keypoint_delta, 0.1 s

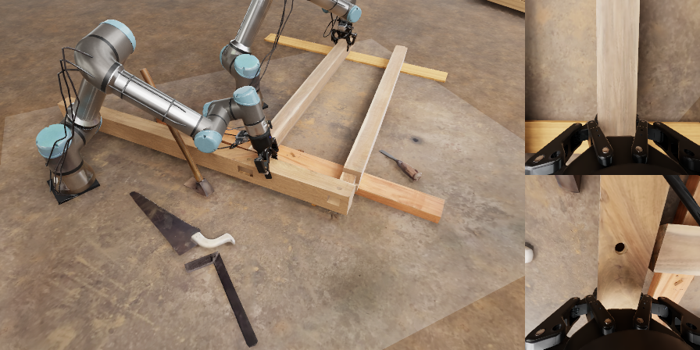R 39 915 939, 31 94 -15, 37 3 93, 73. L 452 937 1956, 2 100 3, -90 1 44, 64. Camera 1023, 0 71 71, 100 0 0

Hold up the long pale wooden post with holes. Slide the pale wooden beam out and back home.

R500500500515501538485499462 L499503493535500479462500515
